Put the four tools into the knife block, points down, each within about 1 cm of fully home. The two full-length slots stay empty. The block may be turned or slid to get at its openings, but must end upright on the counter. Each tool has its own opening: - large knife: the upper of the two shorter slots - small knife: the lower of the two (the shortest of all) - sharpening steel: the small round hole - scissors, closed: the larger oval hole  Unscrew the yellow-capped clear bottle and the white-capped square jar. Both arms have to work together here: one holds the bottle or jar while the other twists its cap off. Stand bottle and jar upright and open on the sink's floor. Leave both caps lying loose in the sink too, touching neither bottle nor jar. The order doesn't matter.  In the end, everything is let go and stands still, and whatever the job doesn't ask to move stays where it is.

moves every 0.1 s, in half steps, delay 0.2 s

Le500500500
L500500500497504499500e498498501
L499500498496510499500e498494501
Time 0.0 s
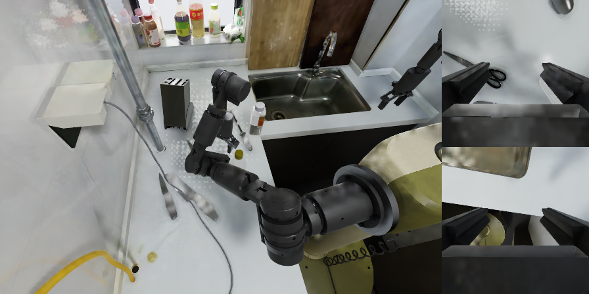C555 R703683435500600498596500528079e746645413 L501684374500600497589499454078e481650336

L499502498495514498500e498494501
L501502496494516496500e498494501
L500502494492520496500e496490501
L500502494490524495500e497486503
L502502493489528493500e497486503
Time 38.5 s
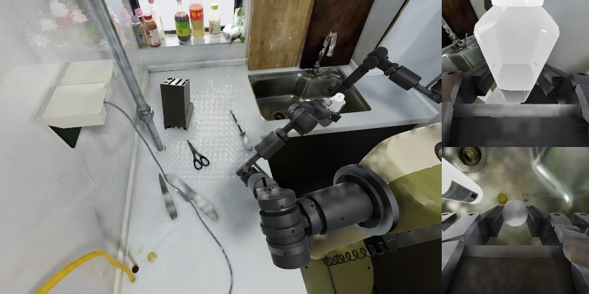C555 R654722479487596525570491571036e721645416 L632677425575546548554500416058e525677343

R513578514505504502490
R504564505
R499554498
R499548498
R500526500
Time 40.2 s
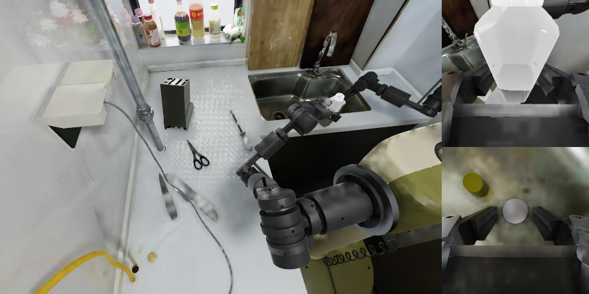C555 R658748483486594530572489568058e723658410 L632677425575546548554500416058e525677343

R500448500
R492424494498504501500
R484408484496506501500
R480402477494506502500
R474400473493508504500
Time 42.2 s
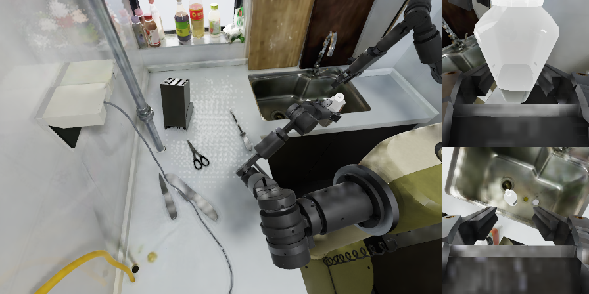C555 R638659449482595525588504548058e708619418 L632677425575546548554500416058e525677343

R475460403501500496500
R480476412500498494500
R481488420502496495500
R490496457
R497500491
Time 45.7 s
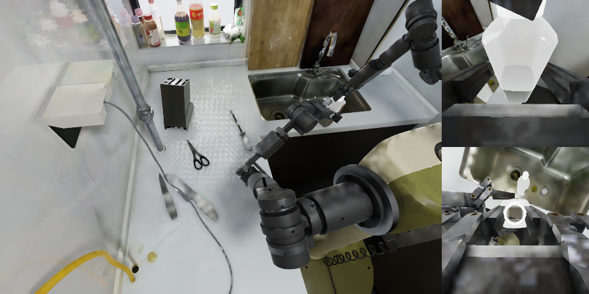C555 R630657425486595527588500547033e695618414 L631675425575545548554500416076e524677343

L430486456
L422498489489486504500
L416516527479472505500e493494504
R516498528500504500490 L415524548475466508500e508484518
R531494555500508500490 L416528558470460510500
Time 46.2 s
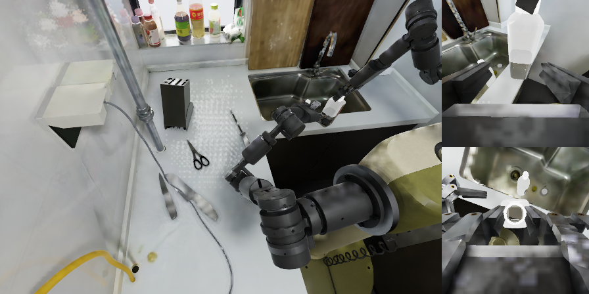C555 R630657425486595527588500547033e696618414 L613675420571550550560495420076e515677339

R542494574503510501490 L413526553472456510500
R548494585503512501490 L406526547474456509500
R553498587503512501490 L400520536478454510500
R555504587503512501490 L397518527480450509500
R560518581503512501490 L396518517482450508500
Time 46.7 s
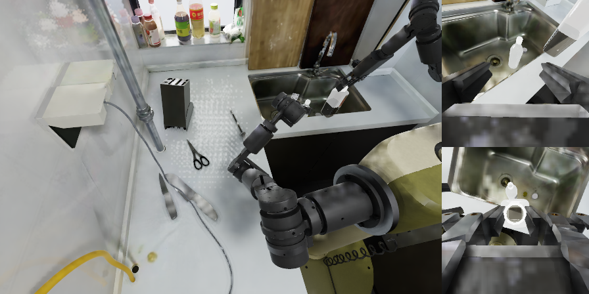C555 R639656442487595529591500541033e705617417 L589682433544569558587484453076e517671345

R559532575501510502490 L394514511482450510500
R559550562498508501490 L393512503486448509500e495476516
R558564552497506499490 L394508498490448508500e491480511
R556576540497504499490 L392508493490448508500
R555582532497506499490 L394508488490448508500
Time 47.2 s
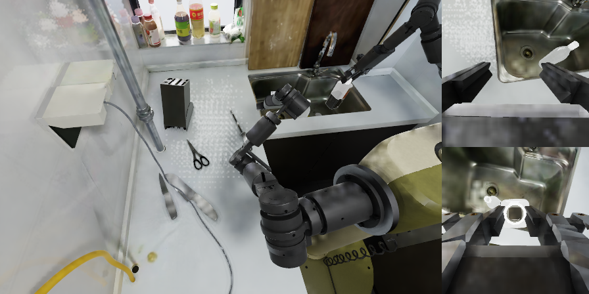C555 R655664462489595531595501533033e719622419 L561686437509580559599487503076e519666350

R553584526497504499490 L392506482492446509500
R552586522497504499490 L393504478495446510500
R551588520 L395504472497448510500
R551588519497502499490 L397502470499448509500
R537580510 L398502467499448511500
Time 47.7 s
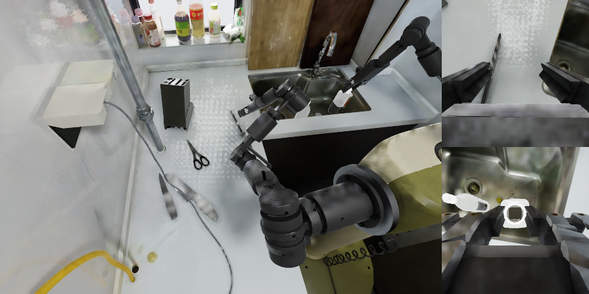C555 R669686470491595529596500529033e732635417 L531688432474584548585496553076e519663352

R523570505 L398500463501448510500
R511556502 L399498458502448512500e484490501
R504544501 L400498456502448512500e482488502
R500540500 L402496455505448513500
R500540500 L403498453507448514500
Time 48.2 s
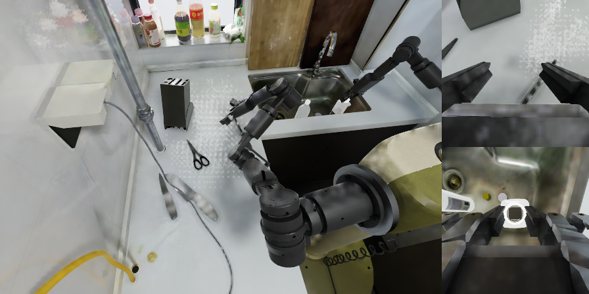C555 R676705472491596528596500528033e740644414 L503689422446579529549502587076e517661352

R500522500 L416496457506454513500
R500504500 L425496460504460511500
L461498478502480506500
L492500494
hold
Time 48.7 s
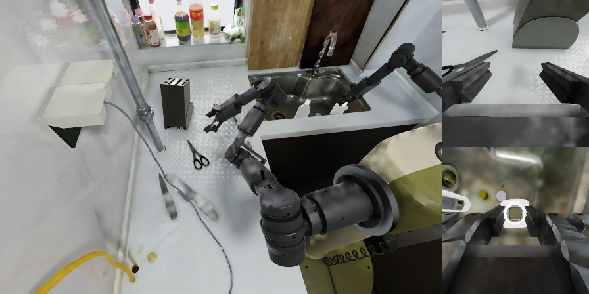C555 R676711472491595528596500528033e741647413 L481688411430571506508500600076e514660352

hold
hold
R500500500500502500527 L488506502500500500460
R500500500500502500527 L477512501500500500460
R500500500500500500525 L473516501500500500460
R499500498500500500509 L473516503500502500460
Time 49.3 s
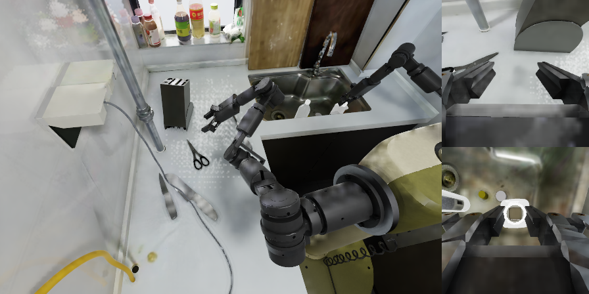C555 R676711472492595529596500528041e741647413 L479688411430571506508500600057e513660351

R501480497 L473516503500502500473
R502462495 L473516501500500500488
R502446493 L473516501
R501436491 L475516500
R502442493 L473516501
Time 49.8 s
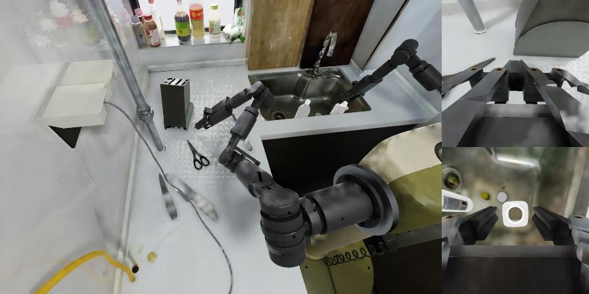C555 R676705472491595529596500528058e741645414 L471692412430571506508499600000e509662349

R502452495 L472514503
R501474496 L472512503
R499494498 L471510502
L468506500500504500500
L464504500
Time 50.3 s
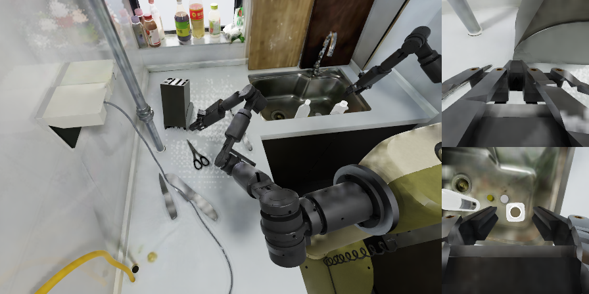C555 R676693471491595529596500528058e740639415 L464696412430571506508499600000e504663346

L460504495500508500500
L458502493500512500500
L455500492500510500500
L456500494500510500500
L456502496500512500500
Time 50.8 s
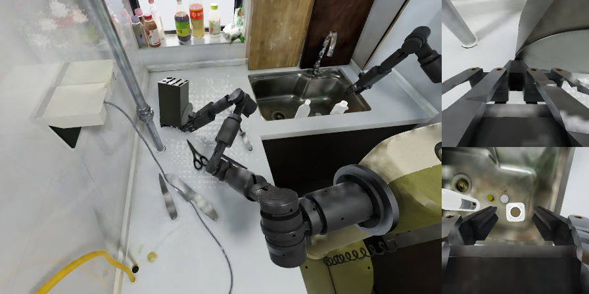C555 R676693471491595529596500528058e740639415 L454697412430571511516500599000e497664340

L455502498500512500500
L456500500500512500500
L456500502500512500500
L456502507500510500500
L456500509500510500500
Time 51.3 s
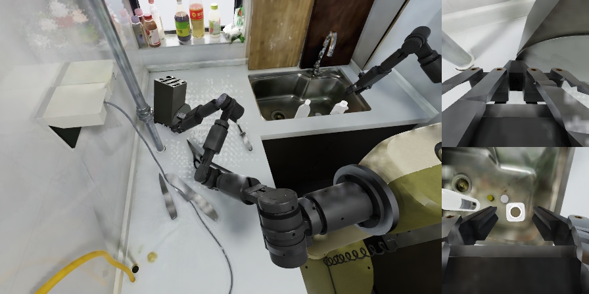C555 R676693470491595529596500528058e740639415 L442697412432571519527500596000e487664333

L459500510500512500500
L459500510500512500500
L462500511500510500500
L463500515500510500500
L463500517500510500500
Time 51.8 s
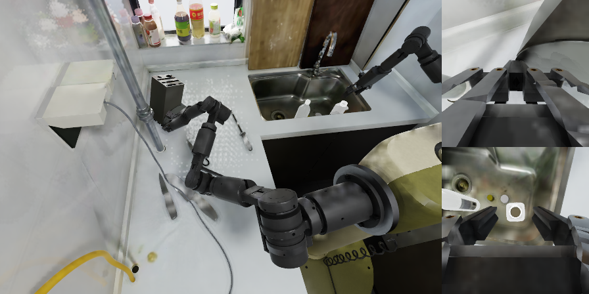C555 R676693470491595529596500528058e740639415 L431697414435571527538500593000e480662327

L463498517502510499500
L480500509
L496500501
hold
hold
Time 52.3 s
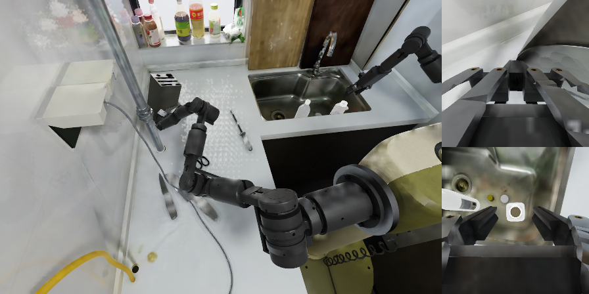C555 R676693470491595529596500528058e740639415 L423697418437571532545500589000e476660324

L487500511500502500500
L476500521500506500500
L473498526500506500500
L473498526500506500500
L475498526
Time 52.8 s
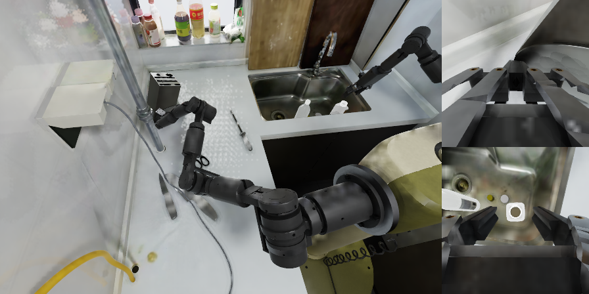C555 R676693470491595529596500528058e740639415 L420698421438571533547500588000e476658325

L472500524500504500500
L475498526500508500500
L475498526500506500500
L477498527502504499500
L479498526502506499500
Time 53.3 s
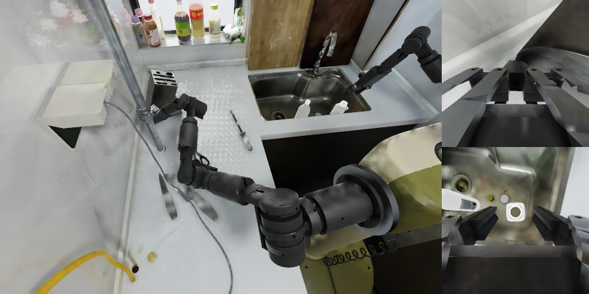C555 R676693470491595529596500528058e740639415 L412698427440571536552501586000e476653328

L479498526
L480498528500504500500
L489498517
L500496506
hold
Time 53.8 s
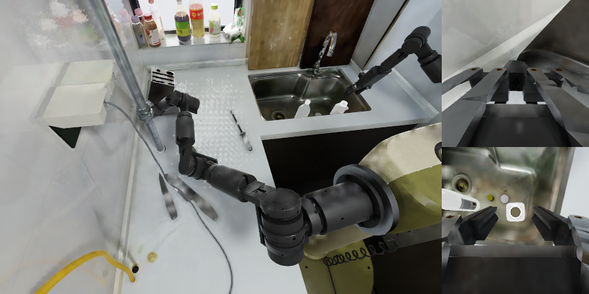C555 R676693470491595529596500528058e740639415 L406698433441571539555501583000e477648333

hold
L515490488499494498500
L528480478499488498500
L536476471499486498500
L542474469497484497500
L538476470497484497500
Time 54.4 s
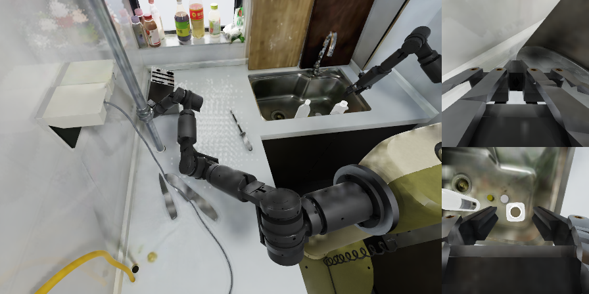C555 R676693470491595529596500528058e740639415 L411695431440572536551499586000e477648333

L535476473499486498500
L518488485499492498500
L503498497
hold
hold
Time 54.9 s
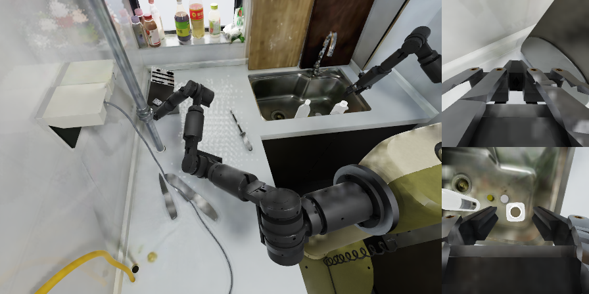C555 R676693470491595529596500528058e740639416 L418689425438573528541500591000e479649335

hold
R498482488498504501500 L518498502491516503538
R497464473497506499500 L535498503480532505538
R497450461496508499500 L544498500475538507531
R496440451494512500500 L551498500471542508512
R494440445491514499500 L555498500473544507500
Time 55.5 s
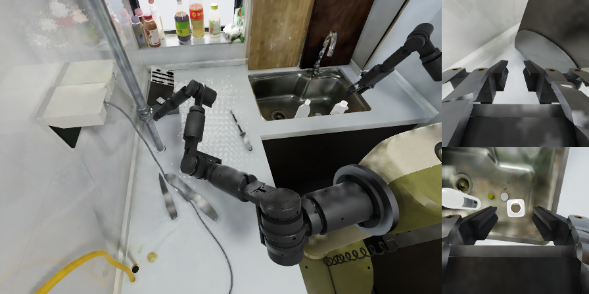C555 R676689466493596527597500524058e739637416 L424689426441575530555510583031e478648334

R493446441491516499500 L552498499473546507500
R490454434489518498500 L554496498473546507500
R491460429487520498500 L554496496473544507500
R489468432489520499500 L554496496475546507500
R489476436489518498500 L555494494475546508500
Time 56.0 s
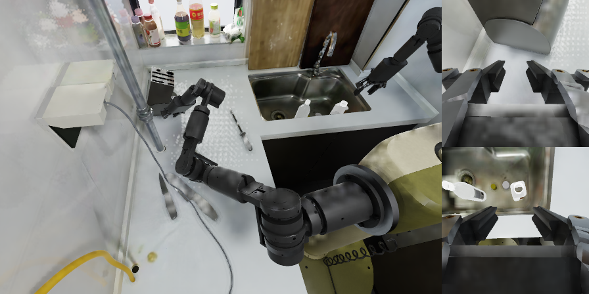C555 R675674450498598519600501507058e731630418 L439688426449579534582534546036e475646331

R493490467493510498500 L555494494475546508500
R496498493 L557496493477548508500
Re513486500 L556496491477548508500
Re515482499 L556496491477548508500
L558494491480548509500
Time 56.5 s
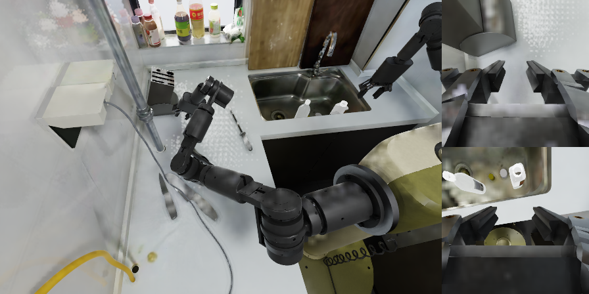C555 R673670440501599513600500497058e725628419 L454687424459584536589546495036e472641331

L557496489480548509500e501496504
L557496487480548509500e504498505
L557496487480548509500
L557496487482548508500
Re513484500 L556496485482548508500
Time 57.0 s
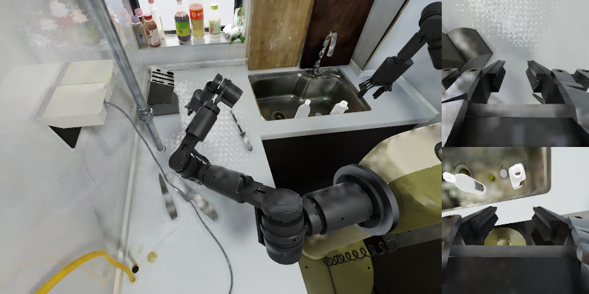C555 R673670440501599513600500496058e727626419 L469686421468588536570548446036e472638331

Re515482499 L557496482482550508500
L558496484484550508500e513508514
L556496483484550508500e518514517
L557498482484550508500
L557496481484550508500
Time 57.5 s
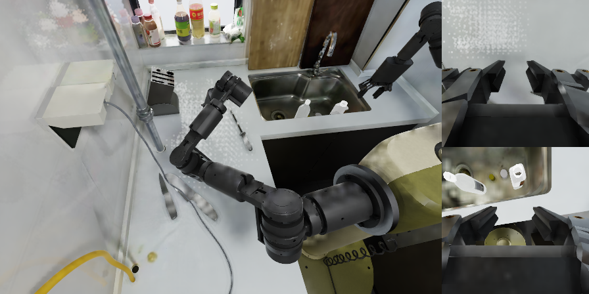C555 R673670440501599513600500497058e728624419 L485685416477592533530539413036e473636333

L557496481484550508500
L557496481486550507500e522510520
L556496479486550507500e525518523
L556498479486552509500
Re508488499 L556496479488552508500
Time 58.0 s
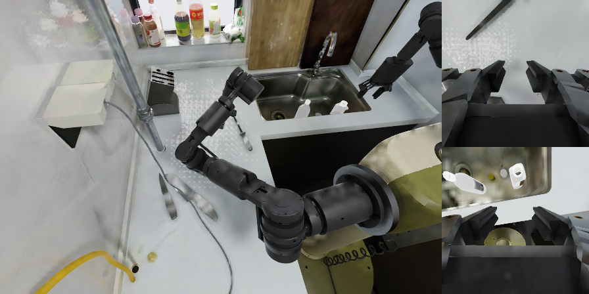C555 R673670440501599513600500497058e729623419 L501684411485595528482525405036e477636338

Re510488499 L555496477487552506500
L554496477487552506500e529512524
L554496477487550506500e534518526
L555498477487552506500
L551496476489552506500
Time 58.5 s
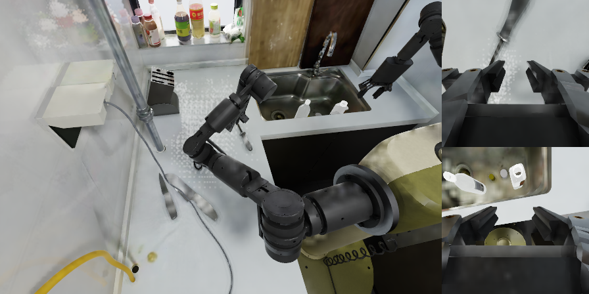C555 R673670440501599513600500497058e729622419 L516684404491597522436511424036e482636343

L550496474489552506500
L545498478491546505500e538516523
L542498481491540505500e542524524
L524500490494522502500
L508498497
